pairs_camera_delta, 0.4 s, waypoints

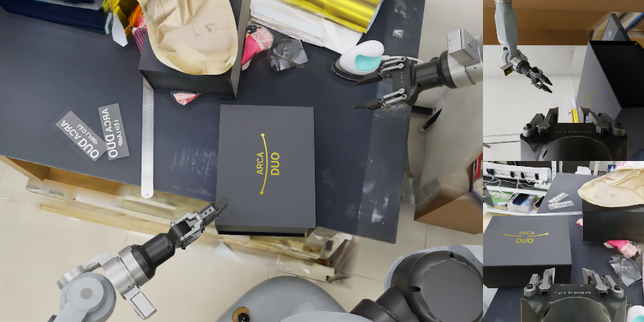R 236 -133 941, -73 16 66, 7 -95 30, 47. L -35 86 897, 80 -53 29, -10 36 93, 35. Camera 1091, 0 -30 -95

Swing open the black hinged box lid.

R: position x=-24 y=+0 z=+5 rotation rx=+0.0 ry=-0.8 rz=-2.4 grip=-1 | L: position x=+24 y=+45 z=-11 rotation rx=+1.0 ry=+1.9 rz=+0.2 grip=+1
